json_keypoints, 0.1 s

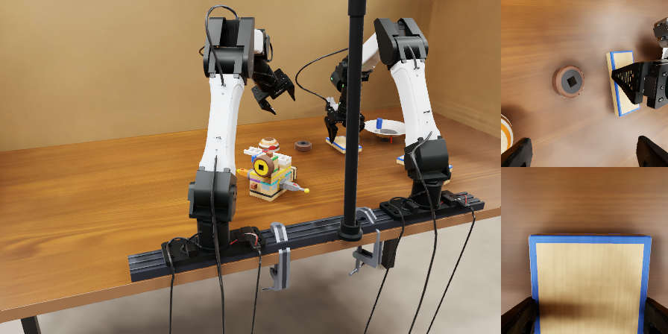R 456 -292 24, 20 -1 -98, -8 -100 -1, 63. L 447 -81 162, 26 -60 -76, -18 -80 57, 66. Camera -722 420 517, 87 -30 -40, -33 -95 -1
{"right": {"points": [432.9, -291.1, 141.8, 459.6, -250.7, 24.3, 453.1, -333.8, 23.8]}, "left": {"points": [415.3, -9.0, 253.1, 439.3, -115.1, 186.7, 454.5, -46.3, 137.8]}}

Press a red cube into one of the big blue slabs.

{"right": {"points": [437.6, -291.5, 166.5, 470.6, -272.2, 50.8, 467.3, -314.8, 50.6]}, "left": {"points": [429.6, 11.2, 240.9, 470.6, -82.0, 164.4, 483.2, -6.7, 126.8]}}
